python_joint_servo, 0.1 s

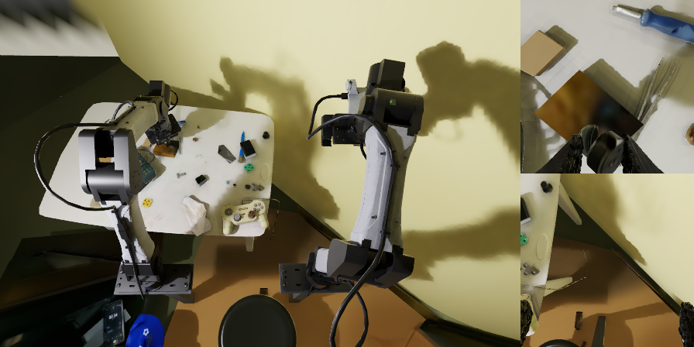R joints -12 77 99 -84 -7 -11, 278 -265 312, 47 3 -88, 1 -100 -3, 94. L joints -1 115 86 -43 -10 -32, 448 251 68, 30 17 -94, 54 -84 2, 27. Camera -137 -45 862, 49 -3 -87, -1 -100 3
right.servo_j([-0.216, 1.349, 1.724, -1.469, -0.125, -0.192])
right.gripper.move(0.094)
left.servo_j([-0.018, 2.005, 1.499, -0.752, -0.173, -0.566])
left.gripper.move(0.027)

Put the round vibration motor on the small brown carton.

left.servo_j([-0.003, 1.993, 1.476, -0.715, -0.198, -0.579])
left.gripper.move(0.024)
